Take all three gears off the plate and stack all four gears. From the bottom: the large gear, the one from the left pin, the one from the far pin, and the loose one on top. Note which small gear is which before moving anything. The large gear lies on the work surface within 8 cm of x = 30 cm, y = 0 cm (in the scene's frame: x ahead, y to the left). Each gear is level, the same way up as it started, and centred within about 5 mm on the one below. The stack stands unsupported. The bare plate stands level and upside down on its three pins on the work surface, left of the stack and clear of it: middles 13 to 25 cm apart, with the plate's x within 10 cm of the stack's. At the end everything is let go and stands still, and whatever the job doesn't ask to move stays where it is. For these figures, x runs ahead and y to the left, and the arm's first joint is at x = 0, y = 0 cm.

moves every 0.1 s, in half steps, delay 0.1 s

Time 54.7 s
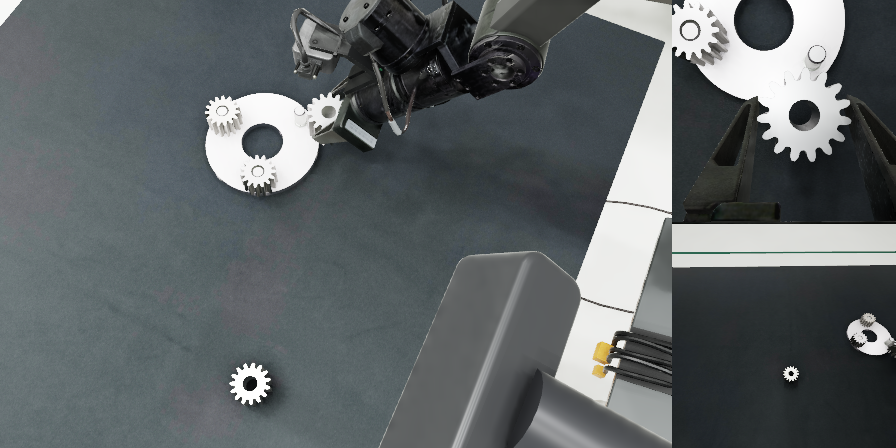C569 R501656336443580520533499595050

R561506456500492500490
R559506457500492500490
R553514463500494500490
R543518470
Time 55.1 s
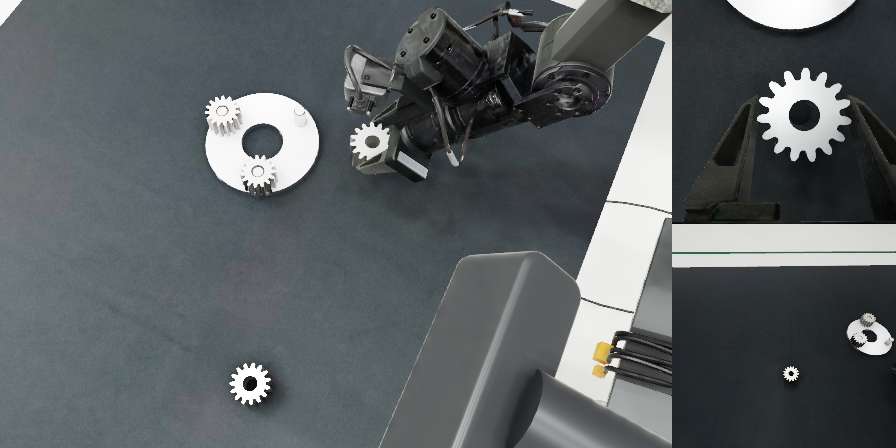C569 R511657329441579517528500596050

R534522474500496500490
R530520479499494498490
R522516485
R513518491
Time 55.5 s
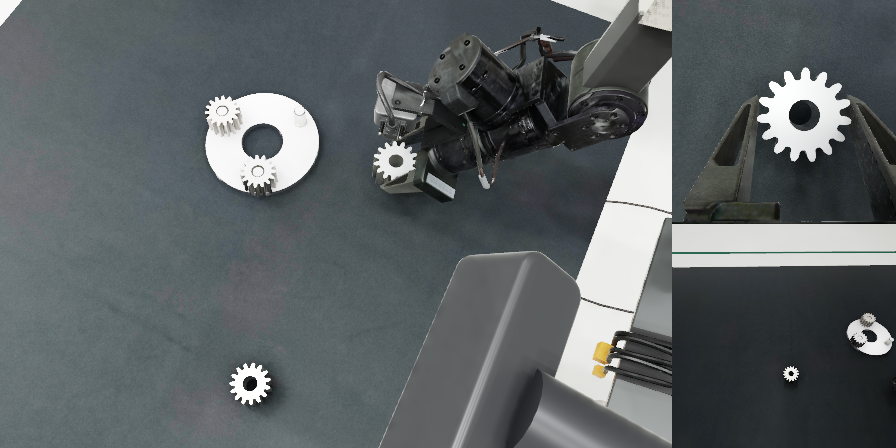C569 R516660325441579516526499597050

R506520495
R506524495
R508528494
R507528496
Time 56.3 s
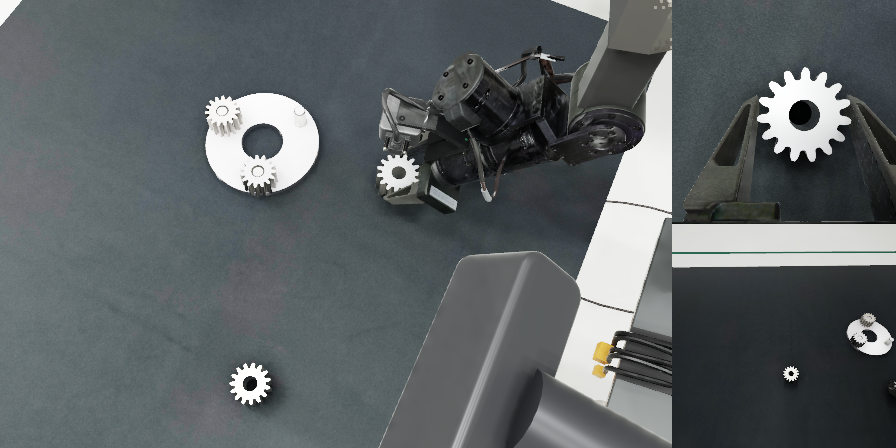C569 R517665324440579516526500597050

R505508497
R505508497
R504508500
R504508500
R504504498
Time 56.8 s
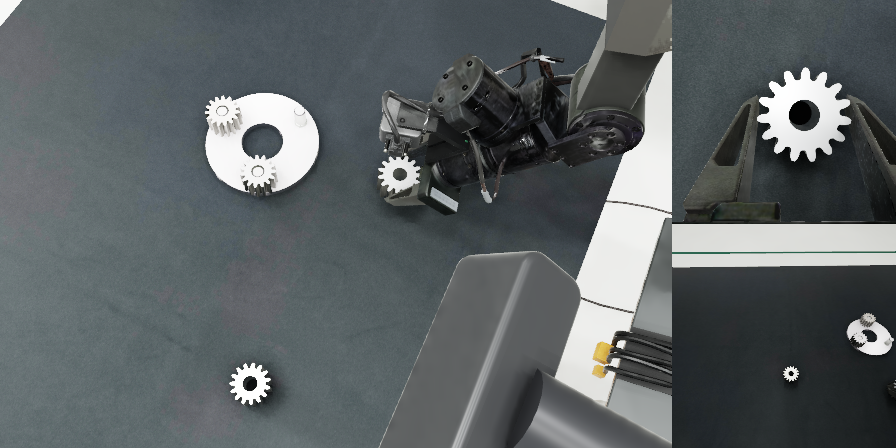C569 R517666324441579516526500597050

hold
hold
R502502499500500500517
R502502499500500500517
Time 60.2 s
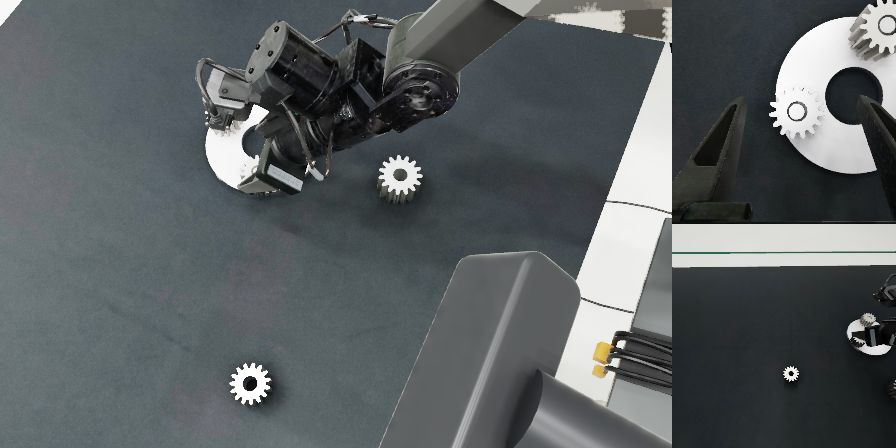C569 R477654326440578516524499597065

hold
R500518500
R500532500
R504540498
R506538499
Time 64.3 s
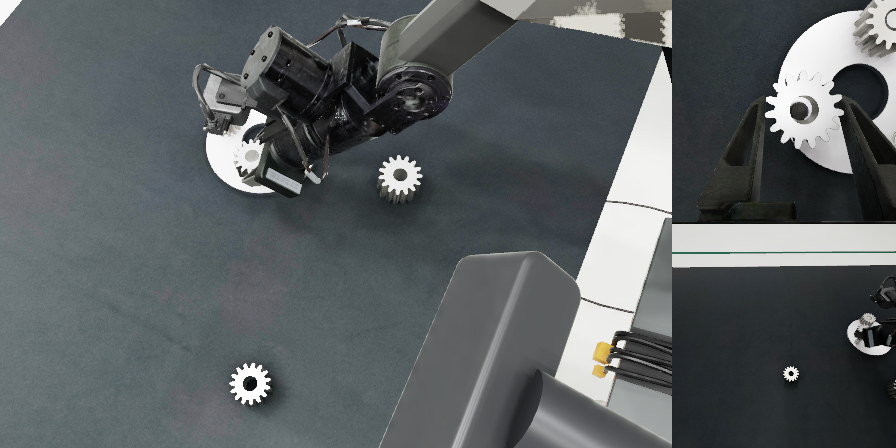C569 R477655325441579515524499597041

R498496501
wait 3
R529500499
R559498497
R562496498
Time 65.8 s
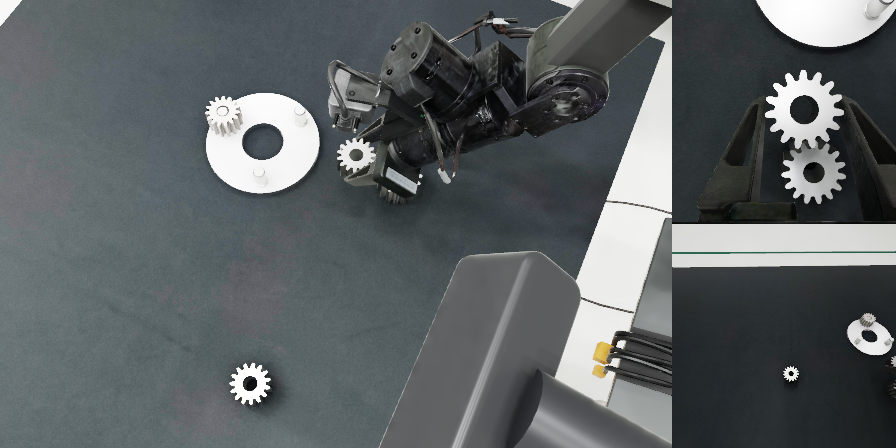C569 R508654324441579516525500597041

R549502500
R540504500
R531502500
R518510500
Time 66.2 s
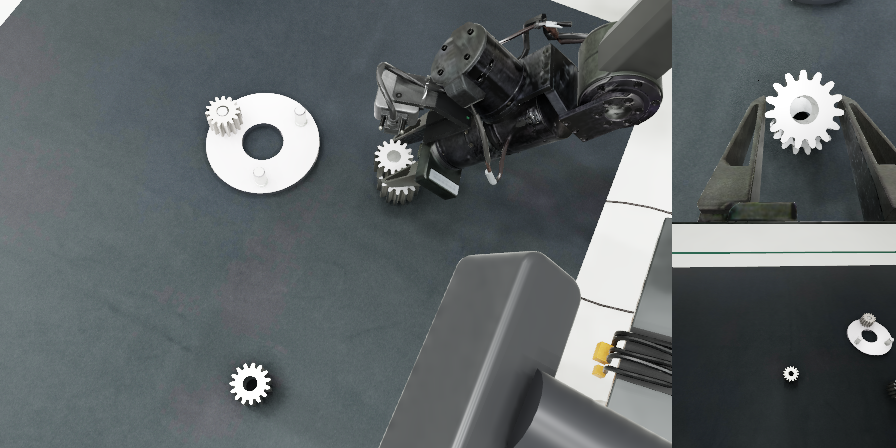C569 R516654324441579516525500597041

R509516500
R507522501
R508524498
R508526498
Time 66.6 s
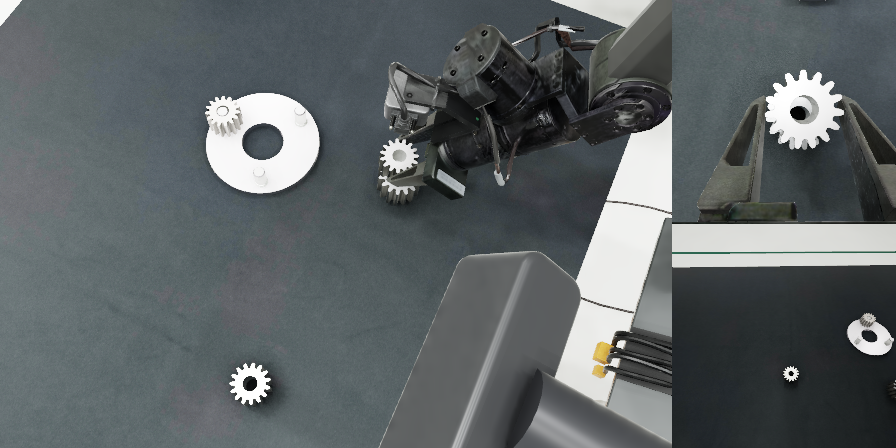C569 R517656324439578516526500597041

R506526499
R506522499
R506516499
R506512499
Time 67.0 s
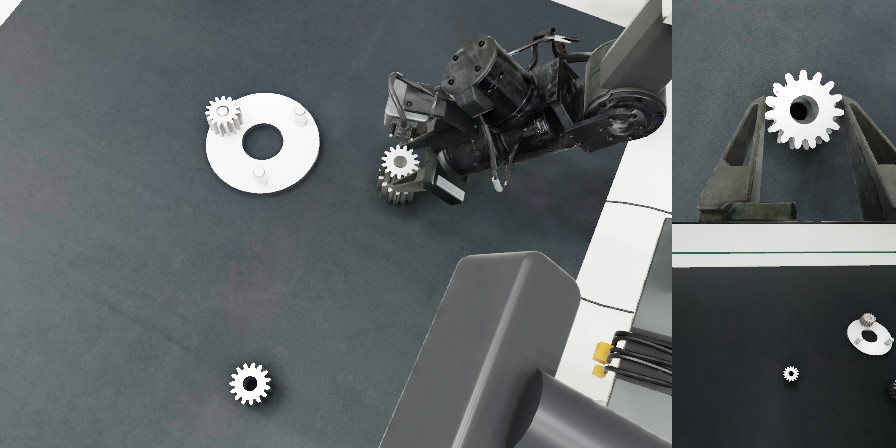C569 R517658324440578516526500597041

R504508500
R504508498
R504508498
R504508500
R502506499
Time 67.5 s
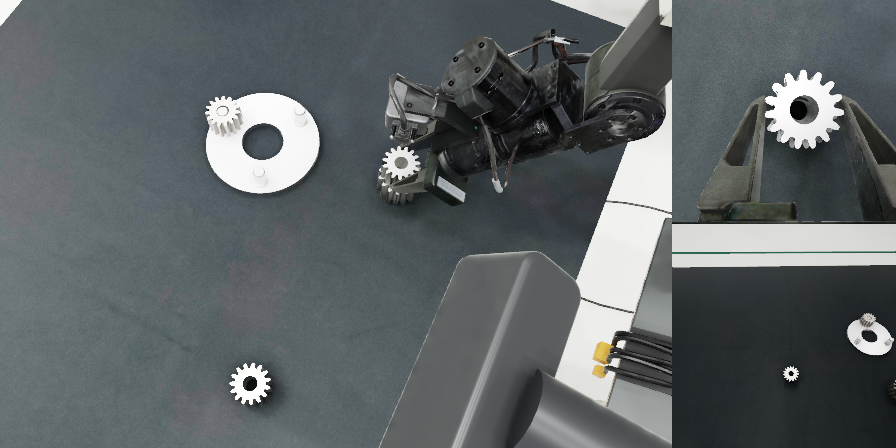C569 R517659324440578516525500597041

R502504499
hold
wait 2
R500500500500502500526
R500500500499502498526
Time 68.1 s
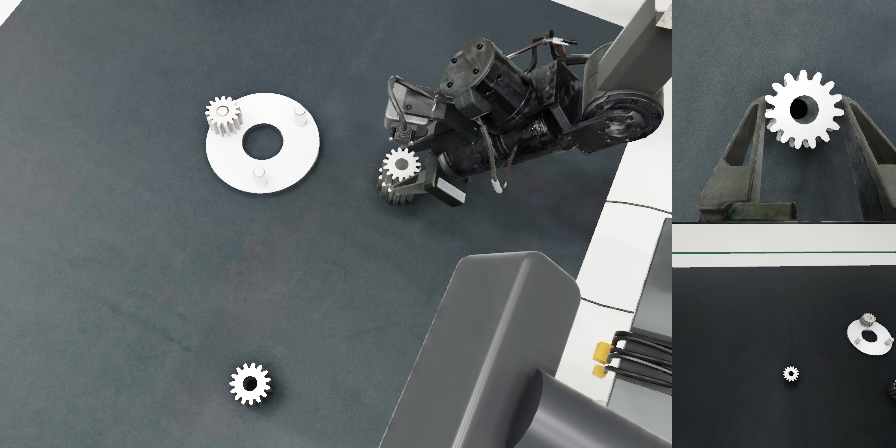C569 R517659324440579516525500597045

R502500499499500498521
hold
hold
hold
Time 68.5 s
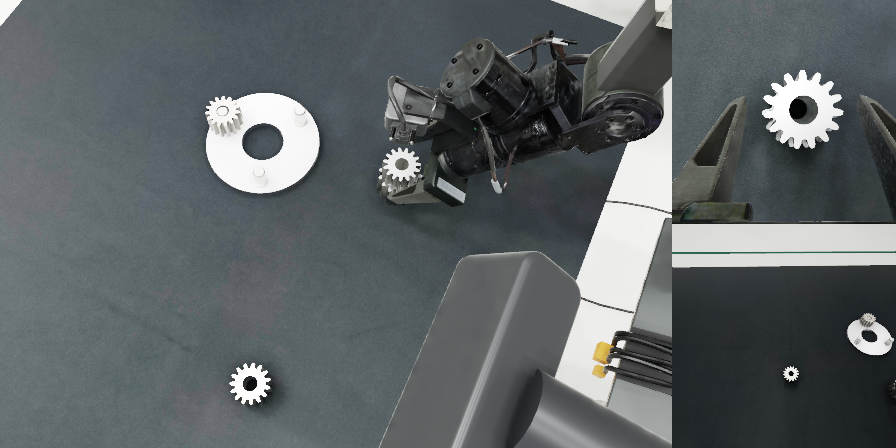C569 R518659324441579516525499597065

hold
R498466501
R496432502
R463432516504502507500
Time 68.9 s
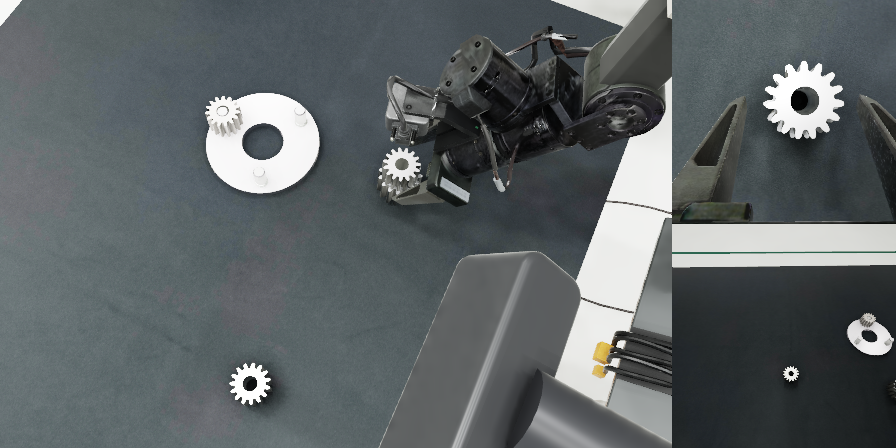C569 R519655324443581515525500597065

R435456526502504508500
R435484526
R437508527501504497500
R434516528
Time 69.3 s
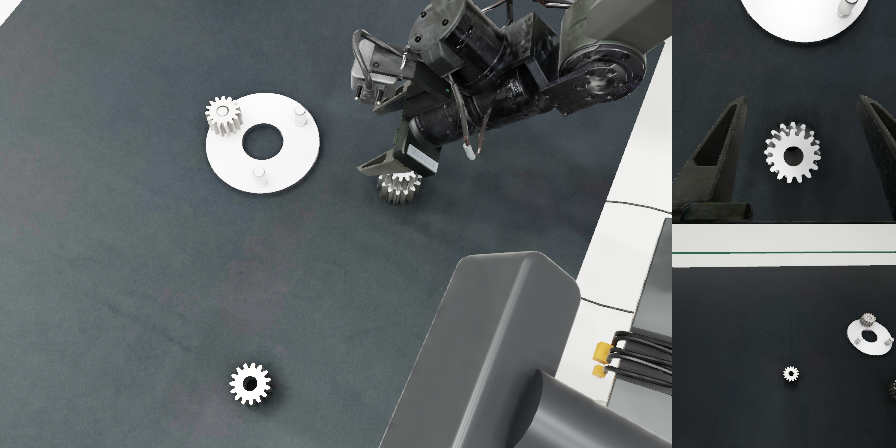C569 R506647328439577517527500596065

R432522529498504496500
R458522519
R458522519
R446520522500502496500
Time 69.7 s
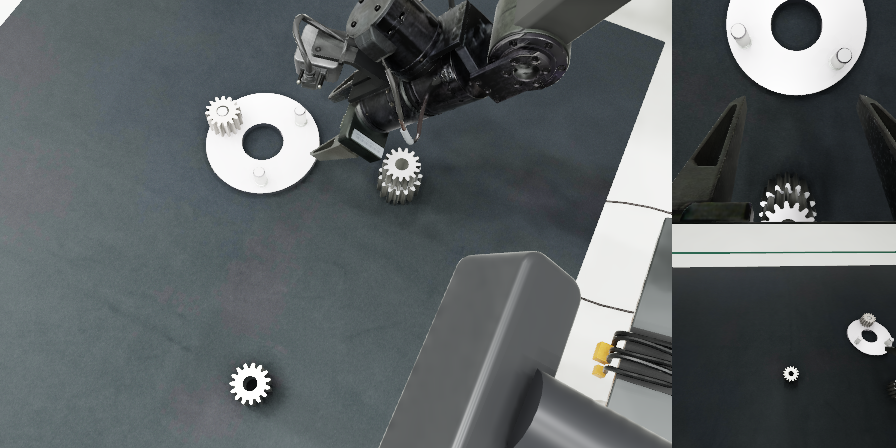C569 R496650333441578518529500596065

R430518530501504497500
R458520519
R458522519
R445522525498504496500
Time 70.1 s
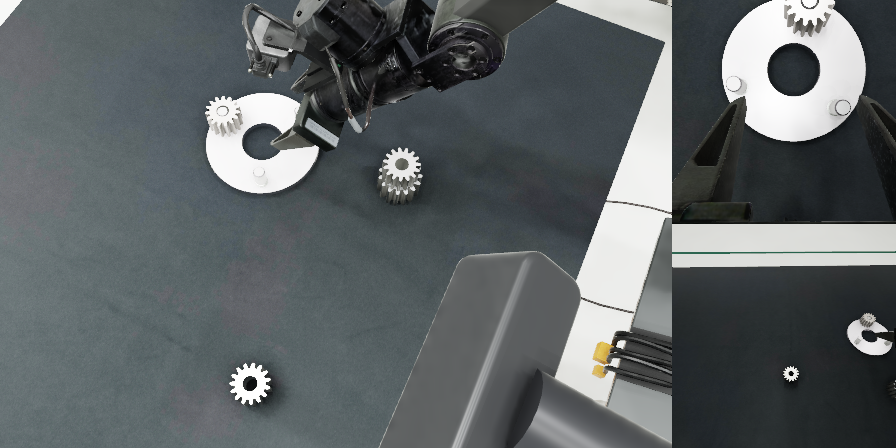C569 R486651336441579519530499595065

R435520530
R458524519
R467522514500502496500
R467518514
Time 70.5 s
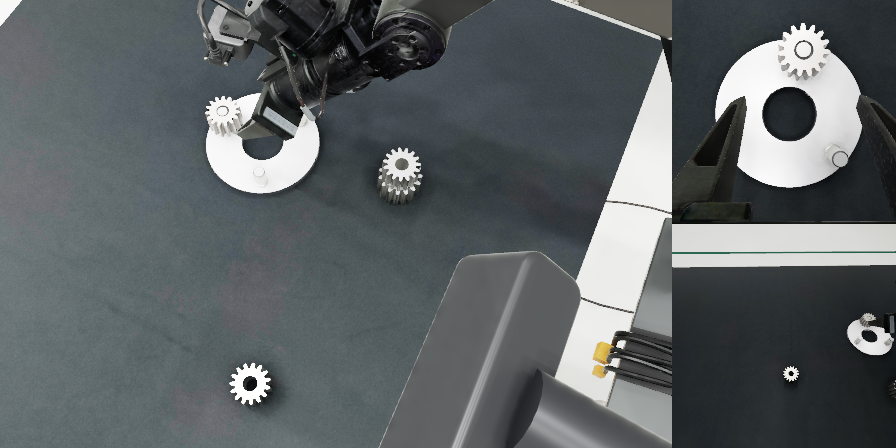C569 R475652341441578520532500595065

R467514514500504500500
R475518512
R481516512
R485514510
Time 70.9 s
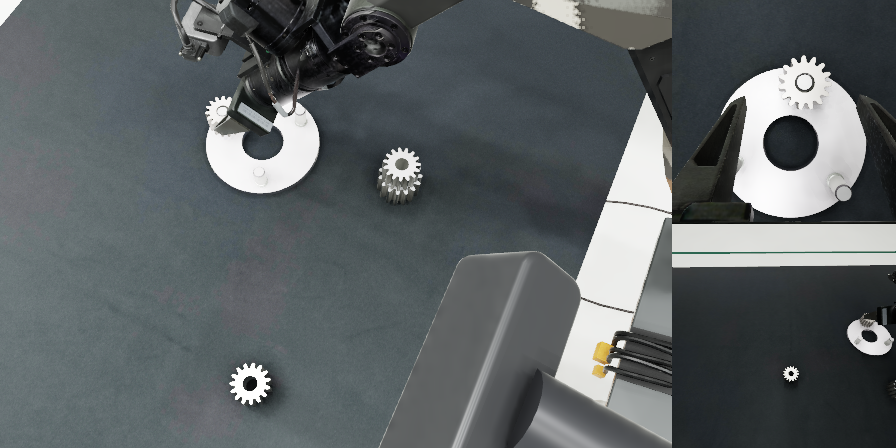C569 R469653343441578521533500594065

R487512509
R488512508
R487512509
R487512511
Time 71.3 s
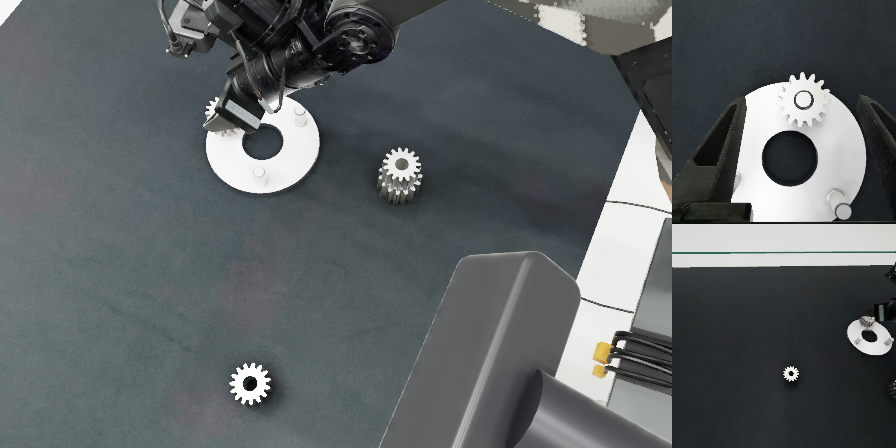C569 R467654344441578521533500594065

R494510505
R499510503
R501508502
R501508502
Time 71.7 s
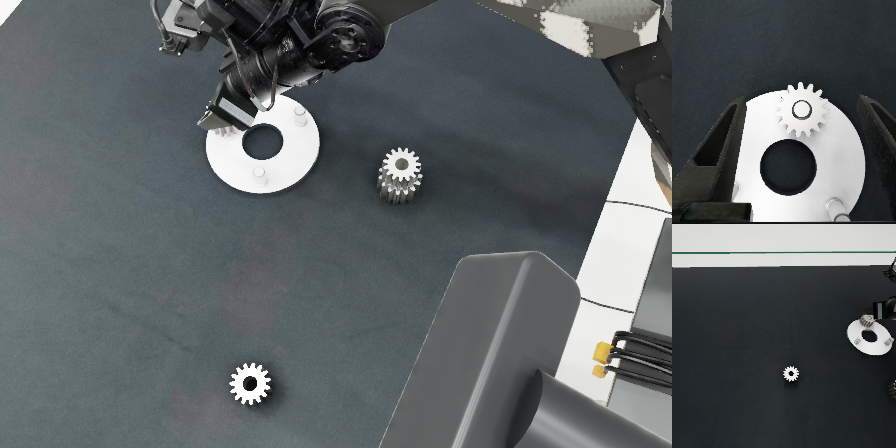C569 R466654345441578521533499594065

R501508502
R501508502
R501506502
hold
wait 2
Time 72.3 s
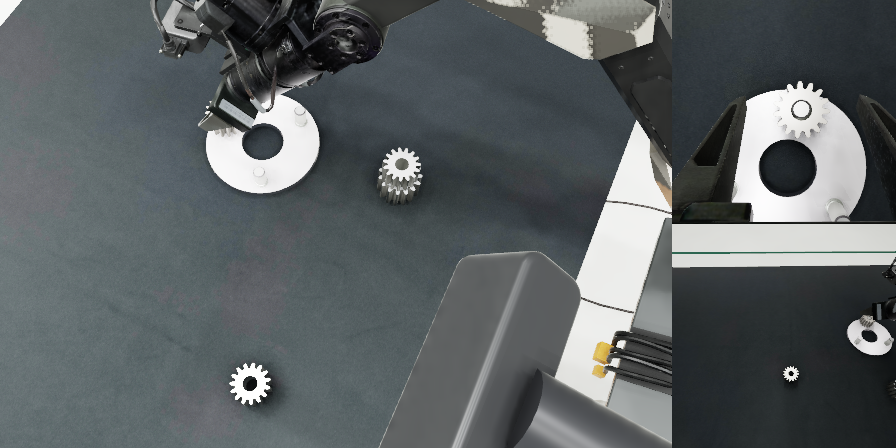C569 R466655345442578521534499594065

R501516502
R503530501
R505536502
R506534499
R503526501
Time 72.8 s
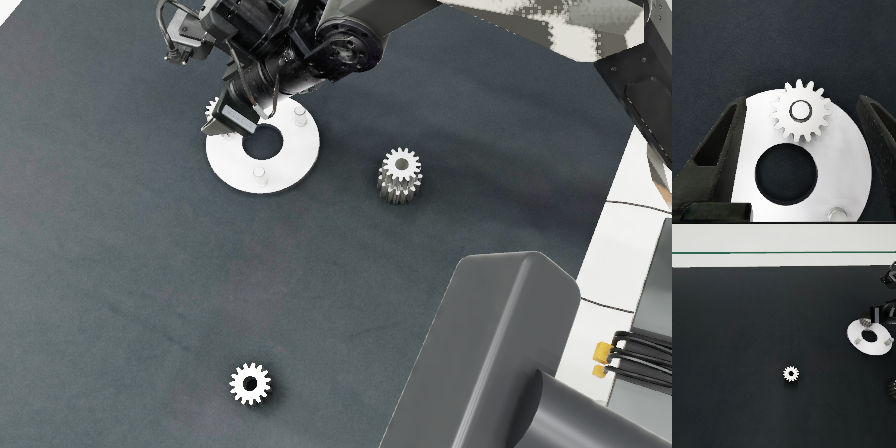C569 R466660345442578521534500594065

R502520499
R503520501
R504520500
R503520501
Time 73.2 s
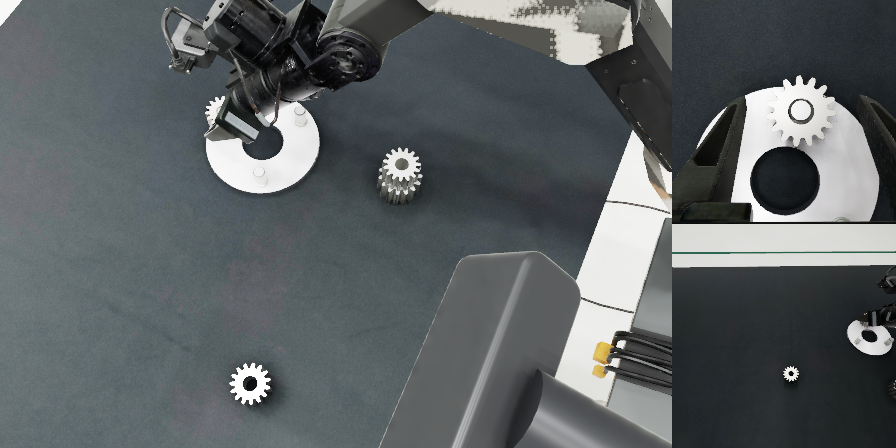C569 R466663346441578521534500594065

R502516499
R502510499
R502504499
hold
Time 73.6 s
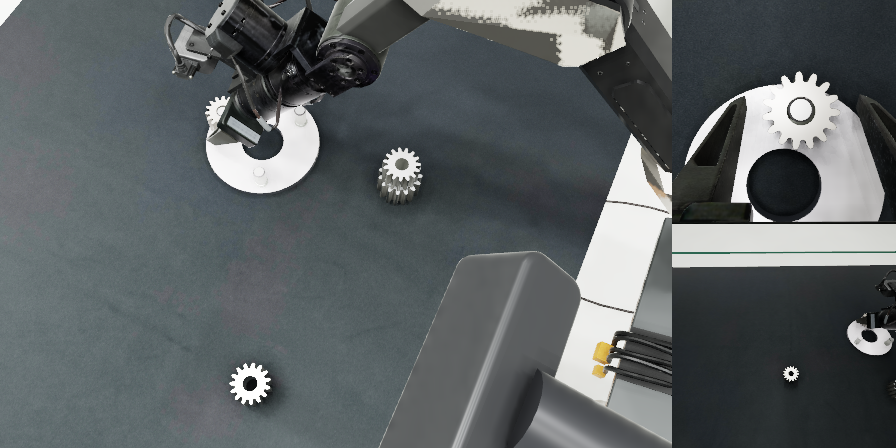C569 R466665346442578521534500594065

hold
R502502499500500500460
R502502499500500500460
R502500499500500500460
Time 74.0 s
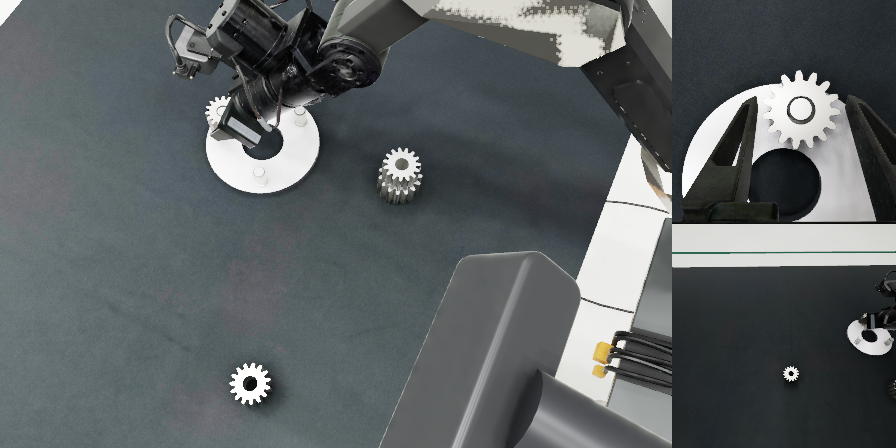C569 R466665345441578521534500594041

R501500502502502499460
R501500502500502500460
R500500500500502500460
R495488503
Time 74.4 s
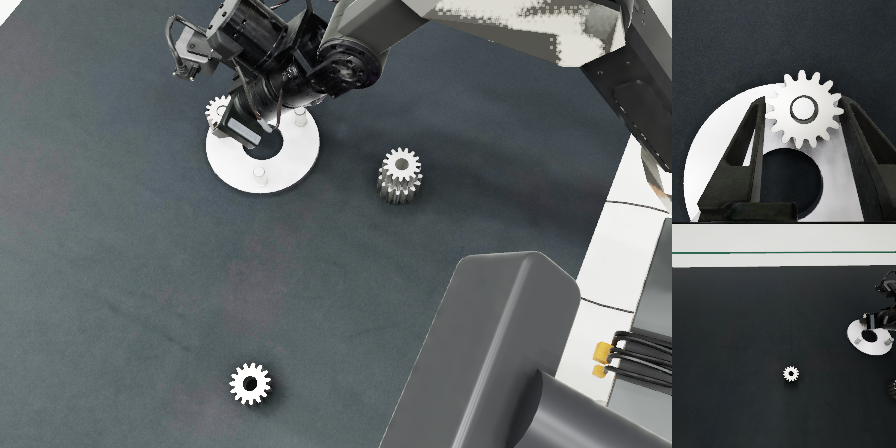C569 R466665345442579521534500594041

R491478504
R488464504
R488454504
R490442503
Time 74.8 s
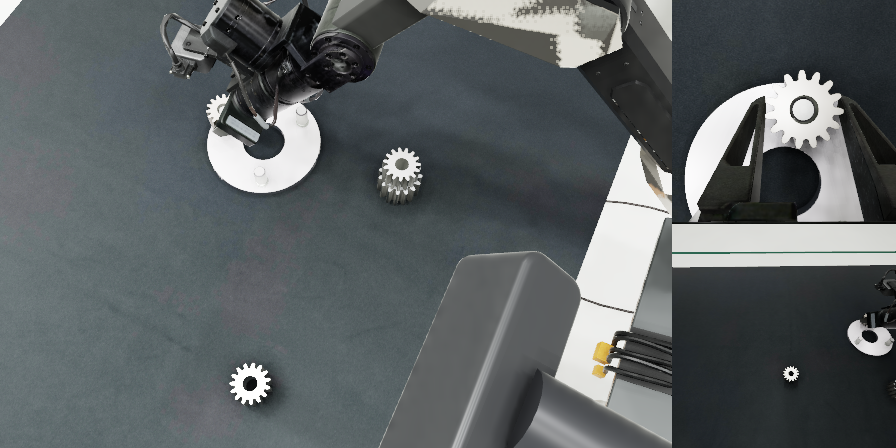C569 R467664346445581521534499594041

R492432502501500506490
R491446500502500508490
R488462499502500508490
R490478498
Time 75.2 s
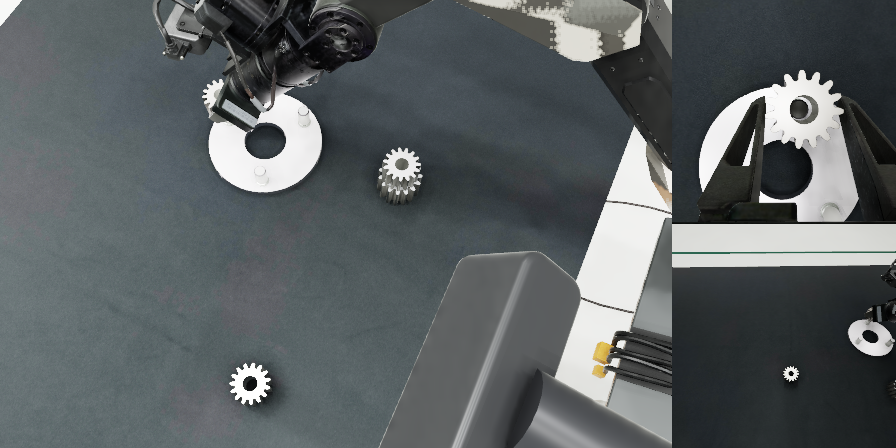C569 R467657346444580521534499594041

R492482497
R492482497
R491484500
R494484501
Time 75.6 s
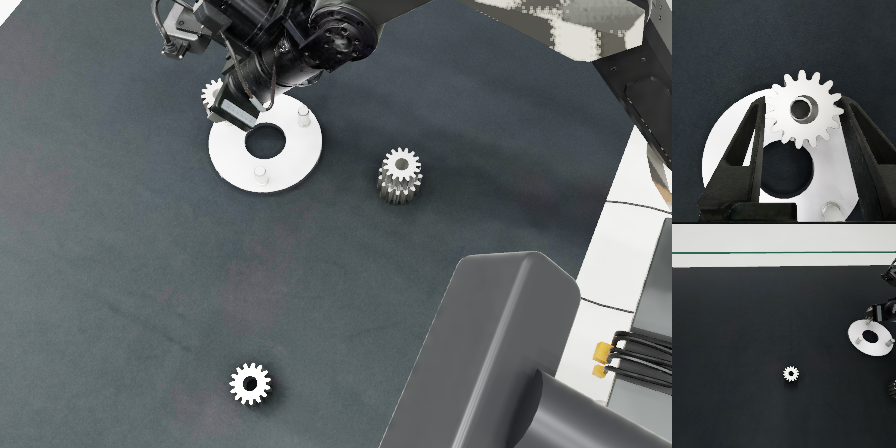C569 R466656346444580521534499594041

R496488500
R497494499
hold
hold
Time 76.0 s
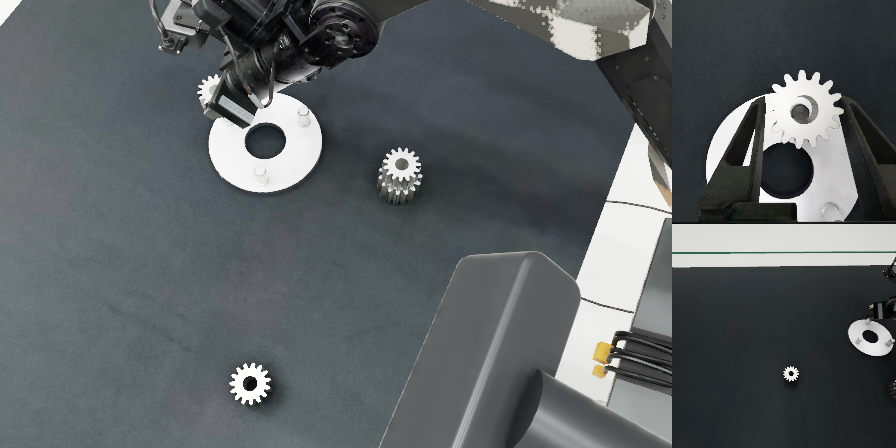C569 R466655346443579522534499594041

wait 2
R526490489
R552482479500496500490
R559476475
R560472477
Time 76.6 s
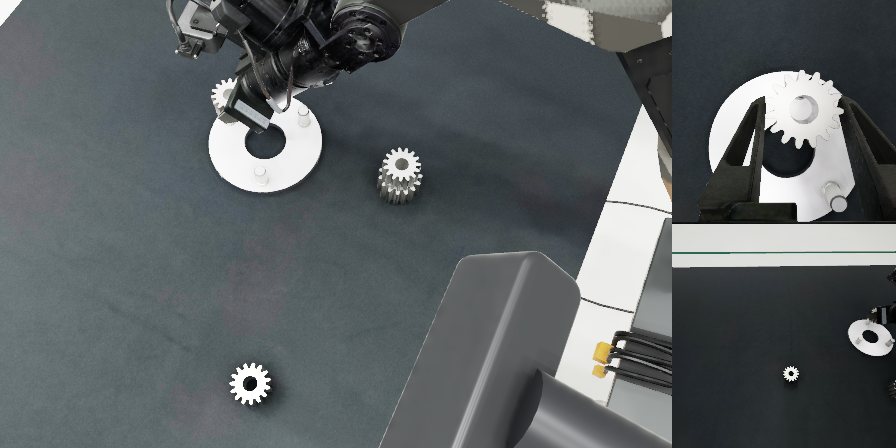C569 R473654343443580521533499594041

R563472473501496502490
R571474472
R550480480500496500490
R550482480
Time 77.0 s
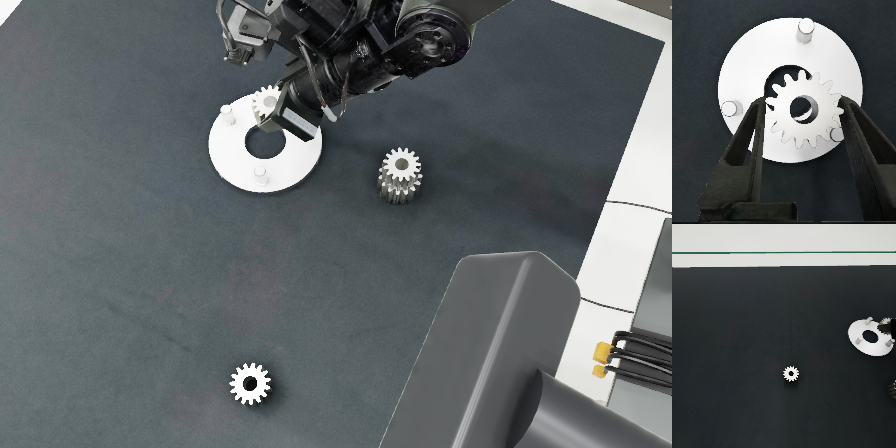C569 R484650338443580519531500595041

R560484477501496502490
R573484471
R551484481
R548488480500496500490
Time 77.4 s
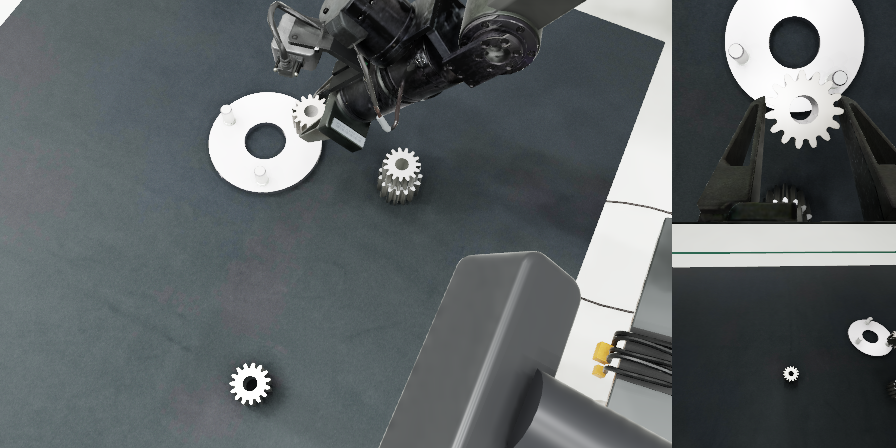C569 R495647333442579518529500596041

R560494477
R576498469
R552496479502498499490
R547498481501496502490
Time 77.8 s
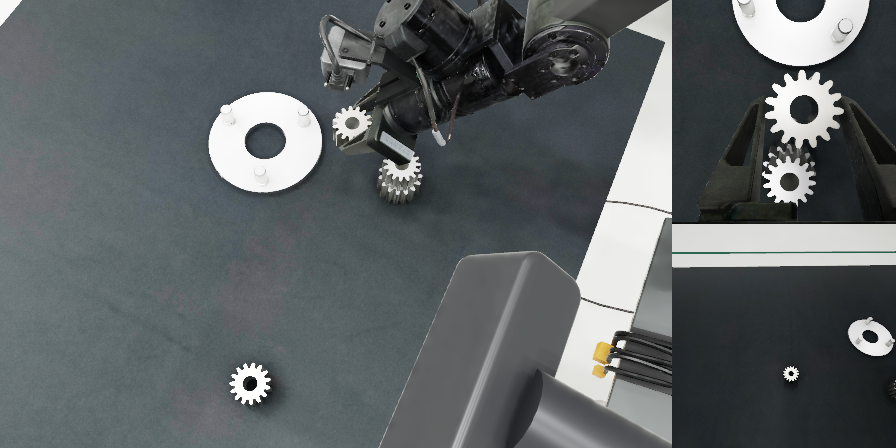C569 R507646329441579517528500596041

R548502480
R555508480501496497490
R543506483
R530504489
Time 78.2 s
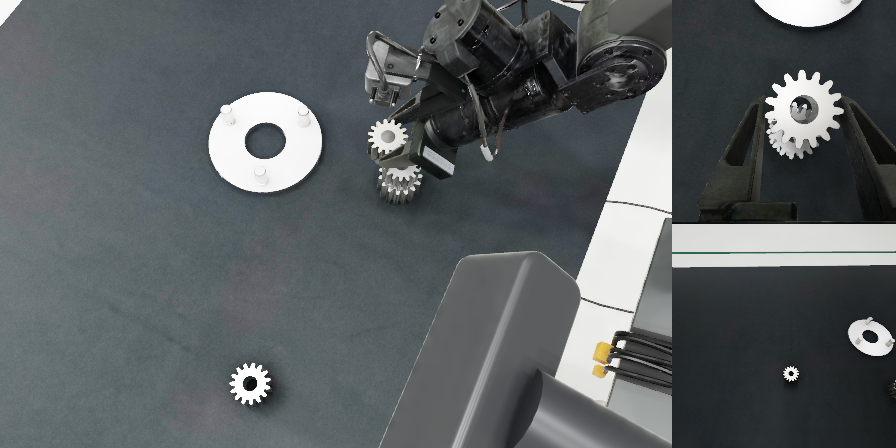C569 R514647325441579516526500597041

R521512492
R512520496
R510522497
R510524497
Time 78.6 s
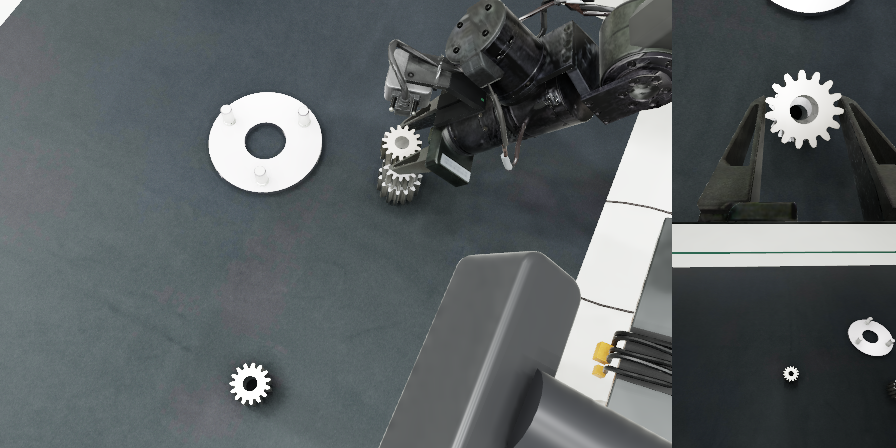C569 R517648324440578516526500597041

R508526498
R508526498
R508526498
R508520498
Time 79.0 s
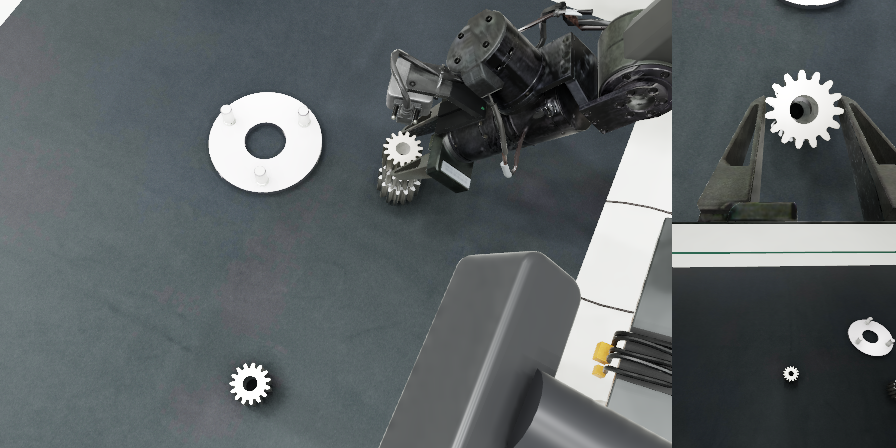C569 R517651324440578517526500597041

R506514499
R504510500
R504510500
R504508500
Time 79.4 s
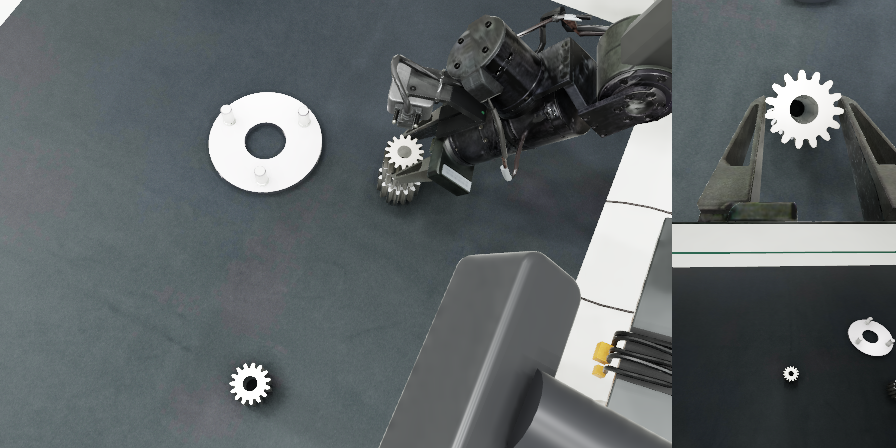C569 R517652324440578516526500597041

R504508500
R504508500
R504506498
hold
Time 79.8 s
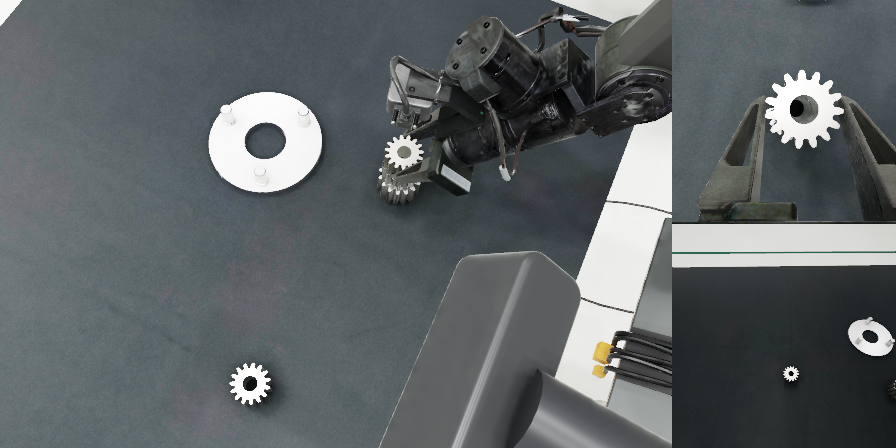C569 R518652324441579516526499597041

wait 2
R500502500500500500526
R500500500500500500526
R500500500500500500521
hold
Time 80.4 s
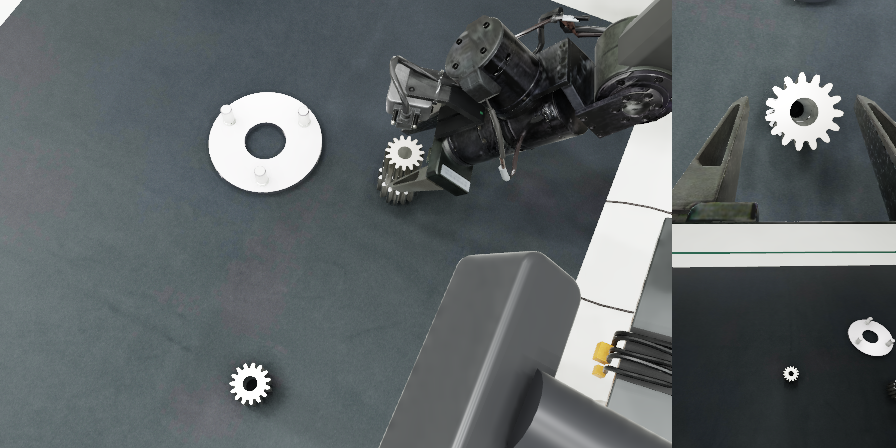C569 R517652324440579516526499597065

hold
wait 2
R499464498
R498430496
R472434476501494506500
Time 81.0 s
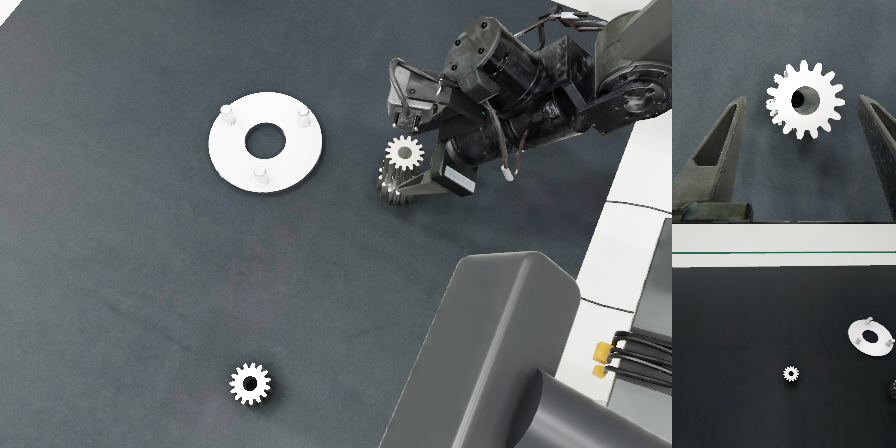C569 R519648323444581516525499597065

R455462453500490509500
R456496435498486501500
R455512433497486499500
R455520433497486499500
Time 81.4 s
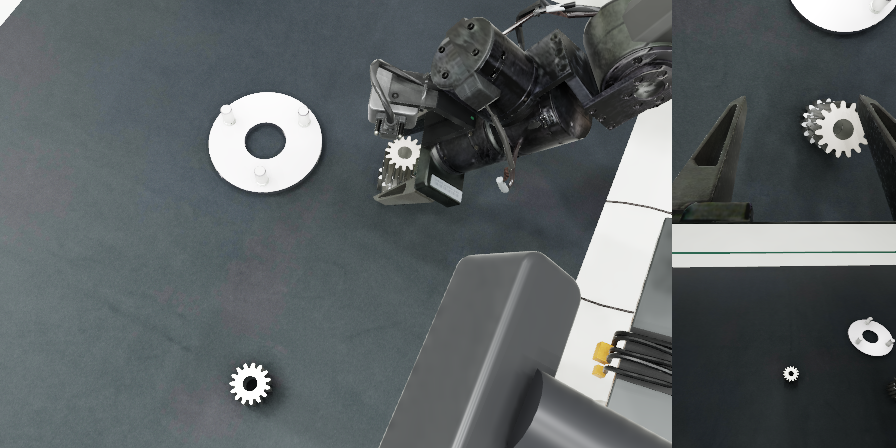C569 R510643314439578512518499598065

R456524435499486498500
R469520455499490498500
R469520455499492498500
R462518445499490498500
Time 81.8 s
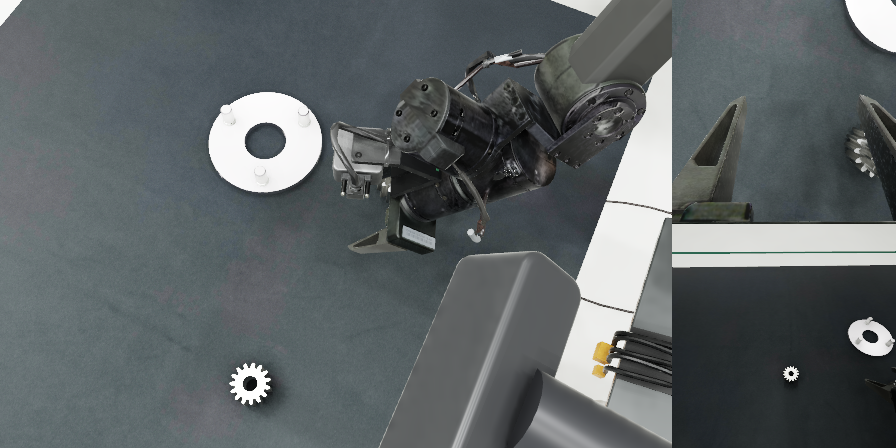C569 R504646304439579508512499599065

R454520434499488498500
R469518455501492497500
R470520453499490498500
R462520445500490500500
